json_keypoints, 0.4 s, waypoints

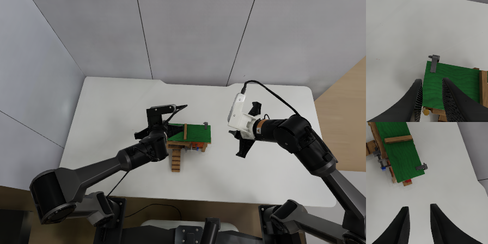R 243 -120 331, 38 37 -85, 91 -30 28, 20. L 286 126 228, 61 6 -79, 18 -98 7, 20. Camera -32 36 968, 42 1 -91, 4 -100 1
{"right": {"points": [197.5, -165.0, 432.9, 224.8, -114.4, 325.8, 261.3, -126.4, 336.8]}, "left": {"points": [212.8, 119.1, 322.0, 290.2, 106.7, 228.9, 282.7, 146.3, 226.2]}}

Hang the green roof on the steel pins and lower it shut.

{"right": {"points": [197.5, -165.1, 432.9, 224.9, -114.4, 325.8, 261.2, -126.4, 336.8]}, "left": {"points": [212.7, 120.4, 322.8, 290.2, 108.5, 229.7, 282.4, 149.0, 227.2]}}
